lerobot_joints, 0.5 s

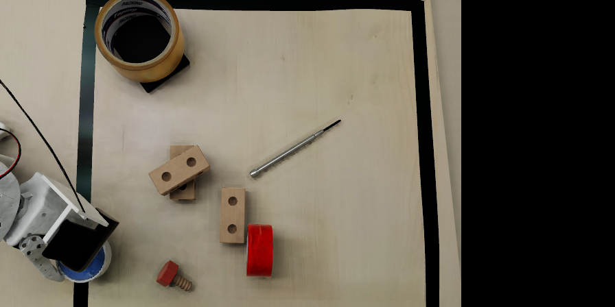R joints 35 -63 80 38 -87, 128 -97 40, 48 -33 -81, 57 82 0, 51. Camera 286 -73 549, -1 14 -99, 100 1 -1
{"j1.pos": 35.1, "j2.pos": -63.2, "j3.pos": 80.4, "j4.pos": 38.1, "j5.pos": -87.2, "grip.pos": 44}

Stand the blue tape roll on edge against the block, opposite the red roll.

{"j1.pos": 31.9, "j2.pos": -59.5, "j3.pos": 77.4, "j4.pos": 32.0, "j5.pos": -84.2, "grip.pos": 8}
